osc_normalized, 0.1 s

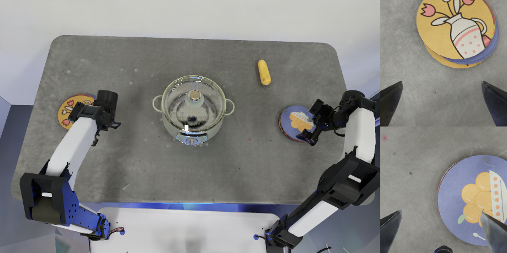R 377 -414 107, 17 31 -94, 78 -62 -7, 88. L 357 357 111, 27 47 -84, 93 -35 10, 88. Camera 10 30 944, 39 -2 -92, 3 -100 3

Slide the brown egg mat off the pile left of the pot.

[0.044, -0.037, -0.022, -0.075, 0.032, 0.075, -1.00, 0.036, 0.027, -0.008, -0.051, 0.021, 0.100, -1.00]
